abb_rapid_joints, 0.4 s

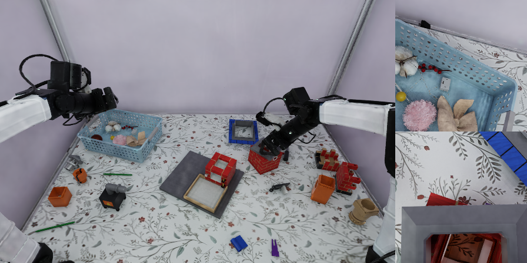R joints 16 109 82 -37 -14 -26, 421 -230 112, 34 35 -87, 71 -70 0, 94. L joints -7 89 75 -21 1 -21, 459 343 259, 82 -11 -57, 8 -95 30, 94. Camera -184 17 678, 77 1 -64, 1 -100 -1
T_ROB_R: MoveAbsJ [16.4,109.0,81.7,-37.2,-14.0,-25.9], vmax, fine, tool0;
T_ROB_R: g_MoveTo 93.6;
T_ROB_L: MoveAbsJ [-6.9,89.3,75.0,-21.2,1.0,-21.0], vmax, fine, tool0;
T_ROB_L: g_MoveTo 93.6;

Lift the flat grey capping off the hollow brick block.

T_ROB_R: MoveAbsJ [16.7,110.4,82.0,-35.8,-13.7,-25.7], vmax, fine, tool0;
